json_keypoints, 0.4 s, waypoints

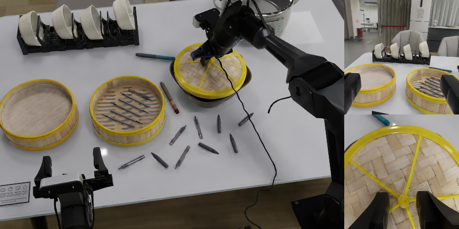R 490 -101 133, 38 15 -91, 35 -94 -1, 27. L 182 290 202, 100 0 2, 0 -100 1, 90. Camera -298 165 966, 59 -12 -80, -18 -98 1
{"right": {"points": [443.9, -119.2, 242.1, 481.3, -79.0, 132.8, 498.0, -123.2, 132.5]}, "left": {"points": [61.6, 289.7, 199.4, 181.7, 235.2, 202.8, 181.4, 345.0, 201.3]}}

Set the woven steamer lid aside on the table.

{"right": {"points": [441.2, -120.7, 263.8, 483.3, -79.5, 156.8, 499.8, -122.8, 156.6]}}
